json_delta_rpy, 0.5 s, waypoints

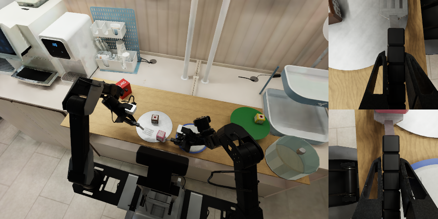R 288 -4 84, 4 76 -65, 100 -7 -2, 16. L 308 235 136, -7 -59 -80, -99 10 1, 16. Camera -95 -41 904, 56 15 -82, 26 -97 0

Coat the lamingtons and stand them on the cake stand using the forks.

{"right": {"position": {"x": 2.1, "y": 0.8, "z": 10.0}, "rotation": {"roll": 1.5, "pitch": -1.0, "yaw": 0.0}, "grip": 0.00}, "left": {"position": {"x": 1.5, "y": 3.6, "z": 4.1}, "rotation": {"roll": -0.2, "pitch": -0.4, "yaw": 0.7}, "grip": 0.00}}
